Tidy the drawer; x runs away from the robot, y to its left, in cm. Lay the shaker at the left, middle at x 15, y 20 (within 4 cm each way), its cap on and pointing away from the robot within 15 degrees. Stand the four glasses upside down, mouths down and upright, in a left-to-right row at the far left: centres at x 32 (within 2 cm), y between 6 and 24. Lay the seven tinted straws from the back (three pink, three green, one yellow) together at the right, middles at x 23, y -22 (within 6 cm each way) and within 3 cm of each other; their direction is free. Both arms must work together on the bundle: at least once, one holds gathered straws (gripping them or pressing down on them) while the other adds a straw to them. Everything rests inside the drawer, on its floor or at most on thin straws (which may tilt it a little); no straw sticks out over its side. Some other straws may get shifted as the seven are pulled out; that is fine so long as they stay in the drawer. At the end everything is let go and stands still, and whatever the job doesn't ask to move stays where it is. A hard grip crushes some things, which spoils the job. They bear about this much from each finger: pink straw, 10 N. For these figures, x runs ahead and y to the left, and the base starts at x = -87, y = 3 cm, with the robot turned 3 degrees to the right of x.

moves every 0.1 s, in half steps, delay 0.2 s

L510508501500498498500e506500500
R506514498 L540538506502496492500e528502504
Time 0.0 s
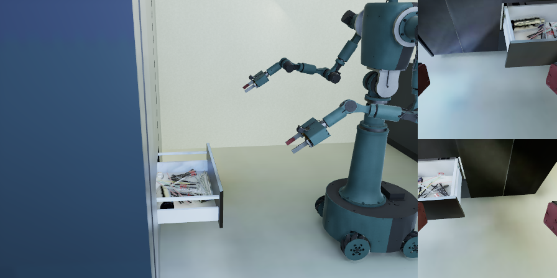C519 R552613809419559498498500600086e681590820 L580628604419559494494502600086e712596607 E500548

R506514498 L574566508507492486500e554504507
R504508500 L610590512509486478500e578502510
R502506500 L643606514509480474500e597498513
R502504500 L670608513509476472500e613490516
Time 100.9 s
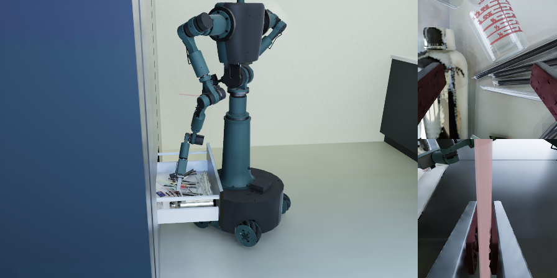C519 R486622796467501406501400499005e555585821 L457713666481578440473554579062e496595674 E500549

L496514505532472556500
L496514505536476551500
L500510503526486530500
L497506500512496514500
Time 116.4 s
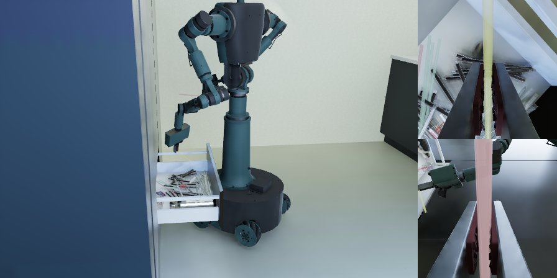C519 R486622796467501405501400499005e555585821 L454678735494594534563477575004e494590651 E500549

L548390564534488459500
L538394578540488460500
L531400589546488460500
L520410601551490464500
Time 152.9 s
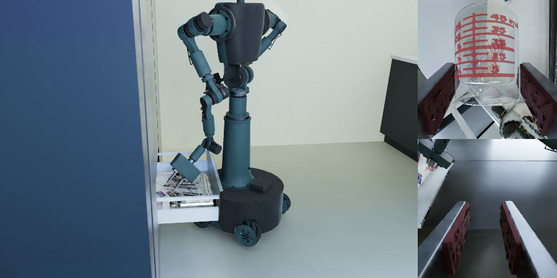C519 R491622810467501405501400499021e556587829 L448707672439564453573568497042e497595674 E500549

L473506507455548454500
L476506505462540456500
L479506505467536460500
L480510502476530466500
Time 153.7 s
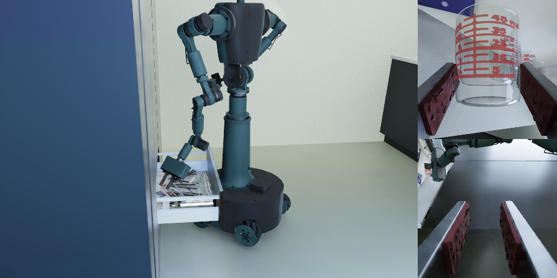C519 R491622810467501405501400499021e556587829 L438712673450572451573504431042e487597674 E500549

L479518491
L488512494
L493506497
hold
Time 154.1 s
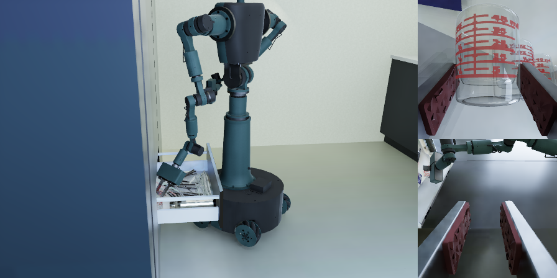C519 R491622810467501405501400499021e556587829 L433717668450572451572502430042e480597678 E500549

hold
hold
hold
L500500500499500498514
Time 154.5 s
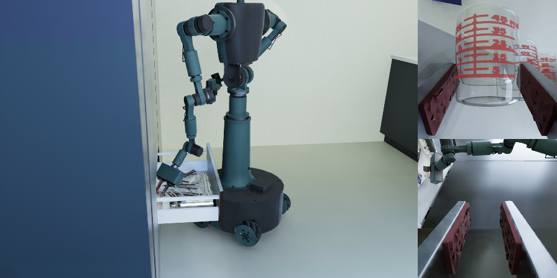C519 R491622810467501405501400499021e556587829 L432717668450571451572502430042e479597679 E500549

L500500500500500500510
hold
hold
hold
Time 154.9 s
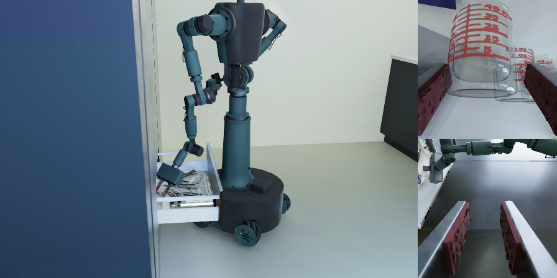C519 R491622810468501405501400499021e556587829 L433717669451572451572502430052e479597679 E500549

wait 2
L505494504
L510488507
L522478514501498502500
L528470519503496505500
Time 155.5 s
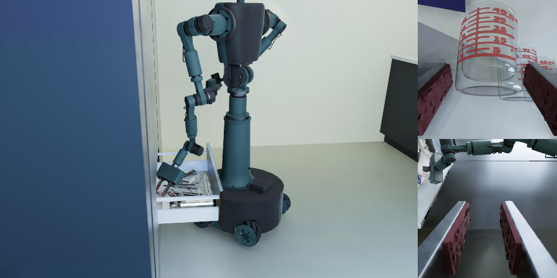C519 R491622810468501405501400499021e556587829 L433716671450572452572503430052e482597677 E500549

L540474526522486521500
L550478533539476534500
L549490539556462534500
L544502542572452532500
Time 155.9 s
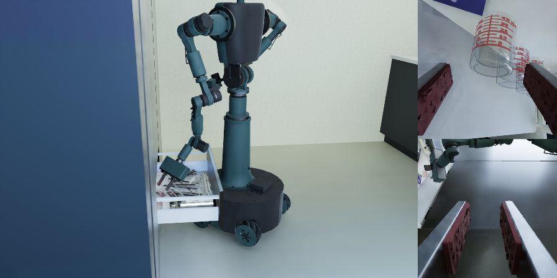C519 R491622810467501405501400499021e556587829 L440710676444571457577525441052e491596671 E500549

L531504551574444518500
L519506562577440502500
L505504573572434484500
L499502574563434468500
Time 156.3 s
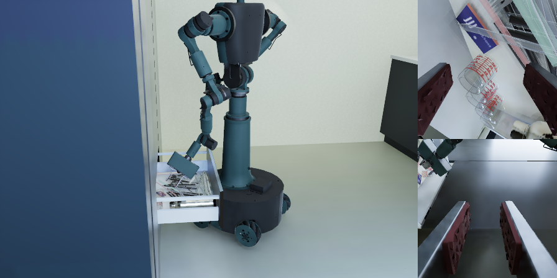C519 R491622810468501405501400499021e556587829 L447710689447582478584555503052e499593665 E500549

L493514563548442464500
L484524558536452465500
L483532534519472479500
L485538513506490491500
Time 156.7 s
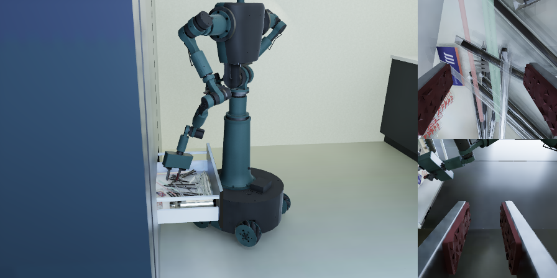C519 R491622810468501405501400499021e556587829 L447714702478597495580521556051e498593664 E500549

L492522506
L495504503
hold
hold
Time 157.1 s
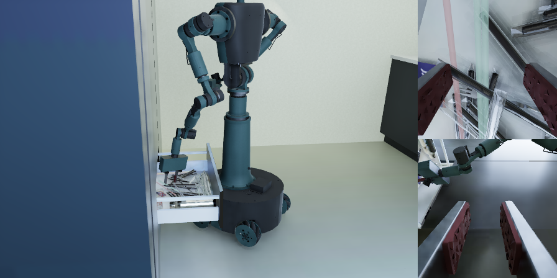C519 R491622810468501405501400499021e556587829 L444718704481598496579517559051e491595667 E500549

hold
L499502498500498503469
L499502498498498504470
L497504500498500501484
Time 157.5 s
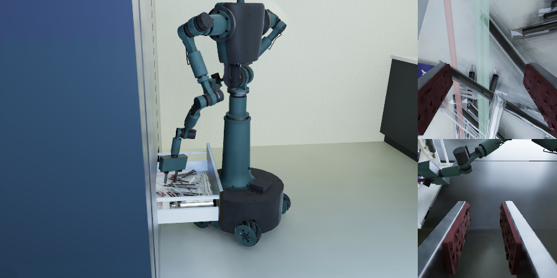C519 R491622810468501405501400499021e556587829 L443718703480598496578518559037e491595668 E500549

L496506498500500503500
L494504499
L497506500
L496506498497500502500
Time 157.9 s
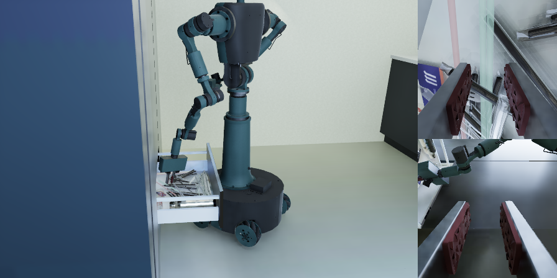C519 R491622810468501405501400499021e556587829 L443719703479598496578519559022e491595669 E500549

L496506498
L496506501
L497504500500498503500
L498506501
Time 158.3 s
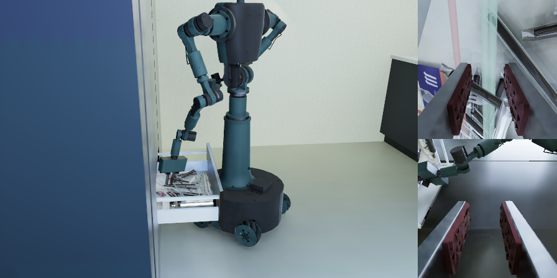C519 R491622810468501405501400499021e556587829 L442721703479598494578520559022e491595670 E500549

L498508501
L497506500
L497506500
L498506501
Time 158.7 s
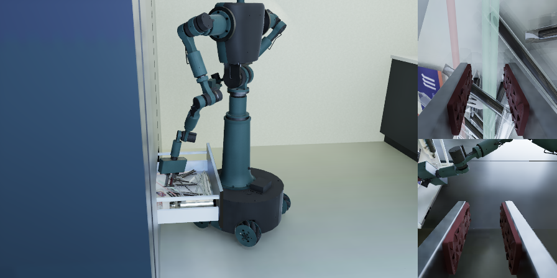C519 R491622810468501405501400499021e556587829 L442722703478597494578521559022e490596671 E500549

L498506501
L500506500
L498506501
L498504501
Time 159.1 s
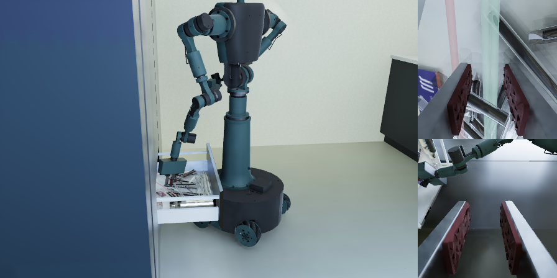C519 R491622810468501405501400499021e556587829 L442723703478597494578521559022e489596672 E500549

L498504501
L498506501
L497506500
L500504500
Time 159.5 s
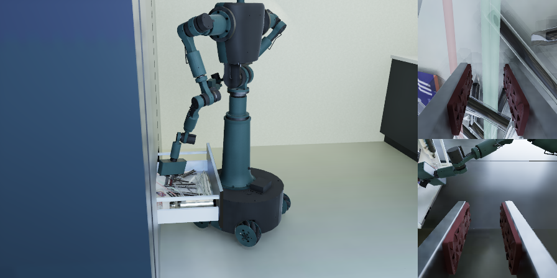C519 R491622810468501405501400499021e556587829 L441724703478597494578521559022e488596673 E500549

L500504500
hold
hold
hold
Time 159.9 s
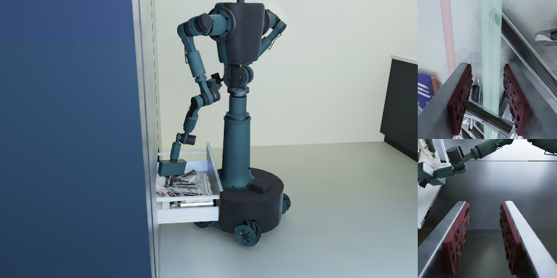C519 R491622810468501405501400499021e556587829 L441725703478597494578521559022e488596674 E500549

hold
hold
hold
hold
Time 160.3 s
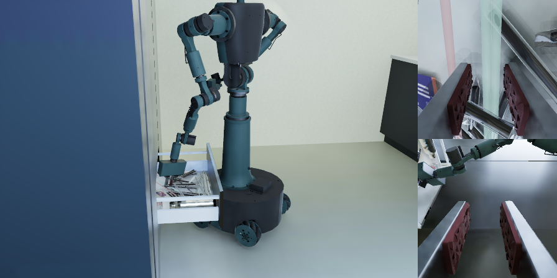C519 R491622810468501405501400499021e556587829 L441725703478597494578521559022e488596674 E500549

L498500501500500500484
L500500500500500500484
hold
hold
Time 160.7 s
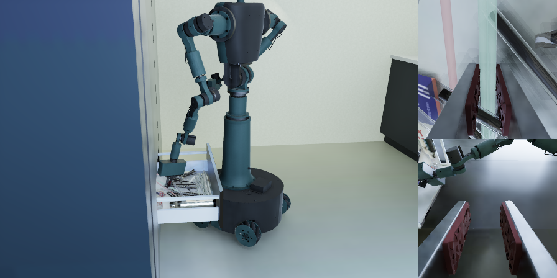C519 R491622810468501405501400499021e556587829 L441725703478597494578521559009e488596674 E500549

hold
hold
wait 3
L505492504507508503500
L511486509515516507500
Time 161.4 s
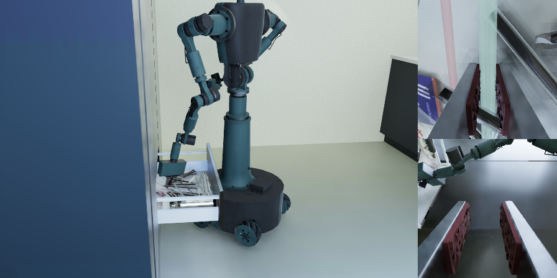C519 R491622810468501405501400499021e556587829 L441725703478597494578521559009e489596672 E500549

L516470526518526514500
L514456541519532521500
L498452560511522522500
L482450574502512523500
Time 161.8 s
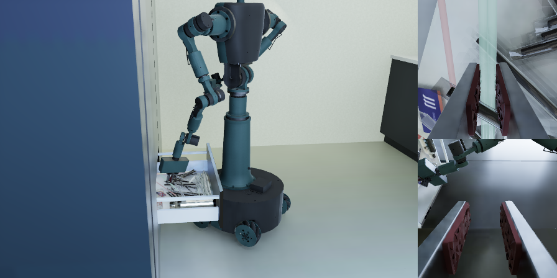C519 R491622810467501405501400499021e556587829 L442718710468594512585523547009e495594668 E500549

L477460568500506517500
L481474550497500510500
L489488522
L497496507
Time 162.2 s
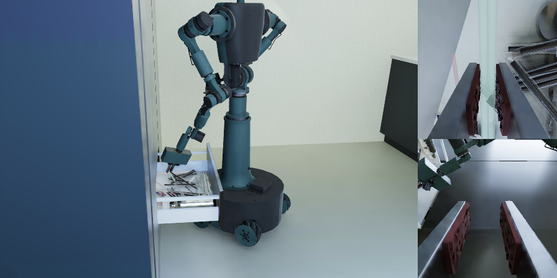C519 R491622810468501405501400499021e556587829 L439710722457589513584534543009e502594671 E500549

hold
hold
hold
hold
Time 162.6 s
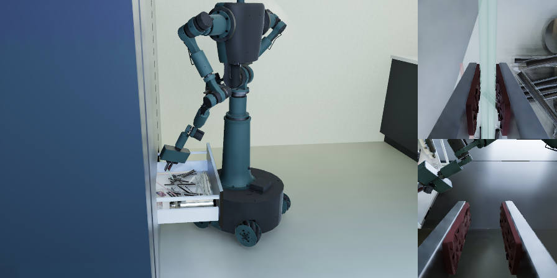C519 R491622810468501405501400499021e556587829 L438709723456589513583535544009e502594672 E500549

hold
hold
hold
L507496503509492499500
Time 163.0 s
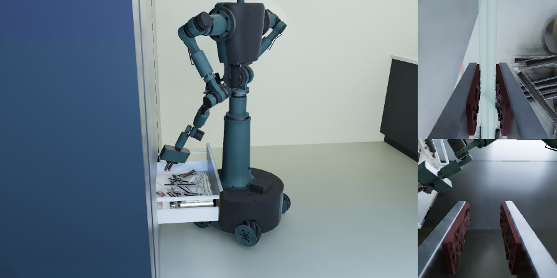C519 R491622810468501405501400499021e556587829 L438709723456589513583535544009e503594672 E500549

L513490505515482497500
L524482513525464487500
L532476521538450481500
L535478529544438472500
L537484535547430462500
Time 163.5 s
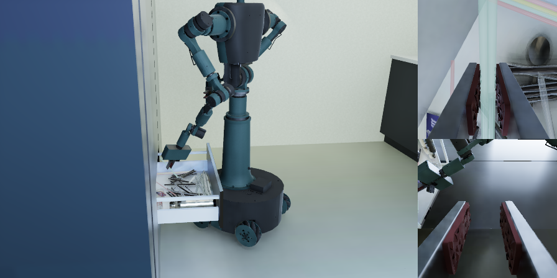C519 R491622810468501405501400499021e556587829 L442705727459589520571517568009e507592672 E500549

L527494545544428452500
L519500551542430446500
L509518555534440447500
L500534556525450448500e410524512
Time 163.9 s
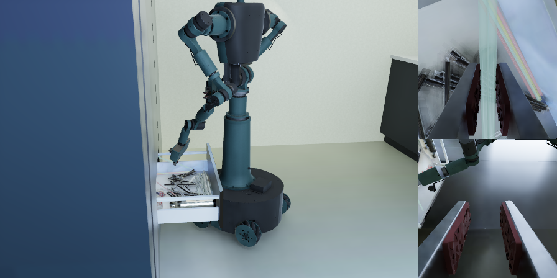C519 R491622810468501405501400499021e556587829 L450704736477591534521471593009e506592672 E500549

L491548557516466464500
L487562551509482481500
L488548535506490491500
L489530522
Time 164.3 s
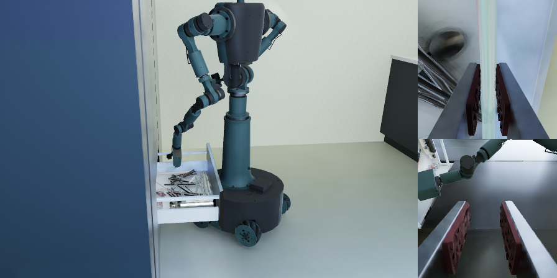C519 R491622810468501405501400499021e556587829 L450715746493591542487458590009e491596677 E500549

L495518513
L496508508
L500504503
hold
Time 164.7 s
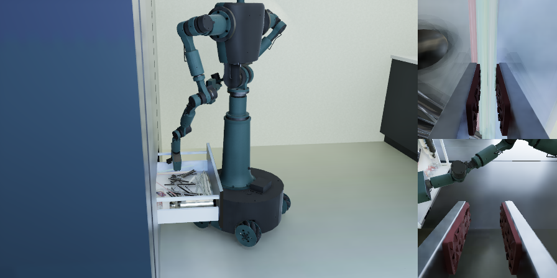C519 R491622810468501405501400499021e556587829 L448720749493590543484457589009e484597684 E500549

hold
hold
hold
L500500500500500500513
L500500500500500500513
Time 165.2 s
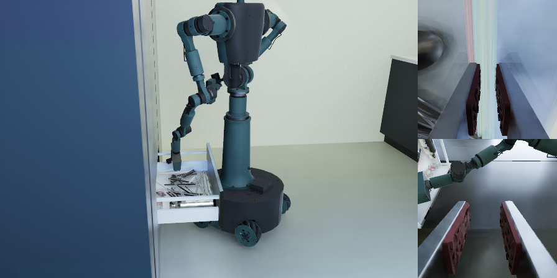C519 R491622810468501405501400499021e556587829 L449720750493590543484457589009e484597684 E500549

L500500500500500500506
hold
hold
hold
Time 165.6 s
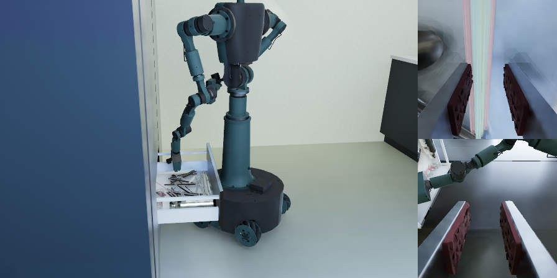C519 R491622810468501405501400499021e556587829 L449720750493590543484457589022e484597684 E500549

L500494497
L499490496
L501468477495504503500
L504446460492508506500
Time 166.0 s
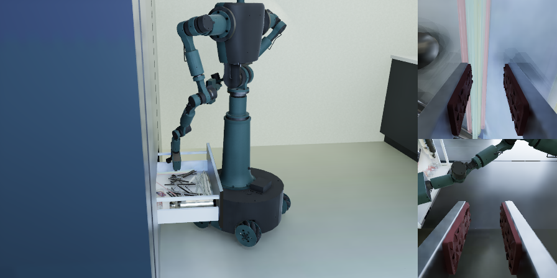C519 R491622810468501405501400499021e556587829 L448718751493590544484456588022e487597682 E500549

L503460432477528516500
L500480410464548525500
L492492395454562532500
L488500383448574537500
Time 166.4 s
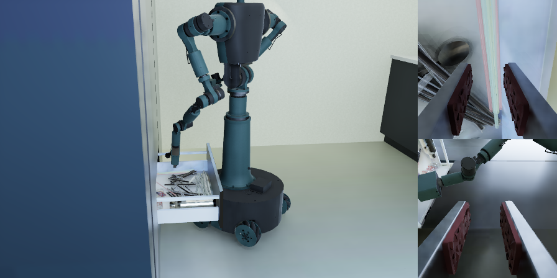C519 R491622810467501405501400499021e556587829 L448709738489595531508470595022e494595673 E500549

L484502381448576534500
L482504381450576533500
L478516400459564529500
L477528416467550523500
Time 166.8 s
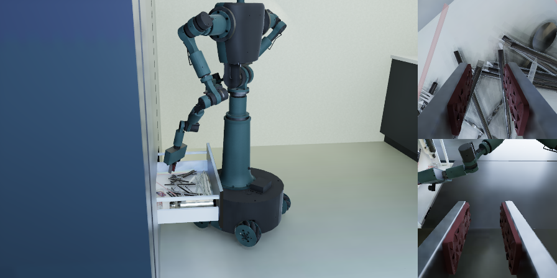C519 R491622810467501405501400499021e556587829 L444710713471596503562516577022e496594665 E500549

L476534453482528513500
L478536483493510505500
L488520496
L494504502
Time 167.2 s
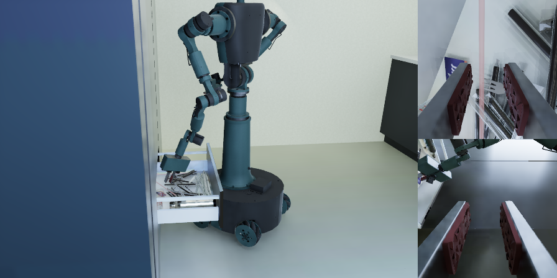C519 R491622810468501405501400499021e556587829 L440717699461592495575535556022e493594662 E500549

hold
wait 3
L500502500500500500494
L497504500498500501494
L496506501
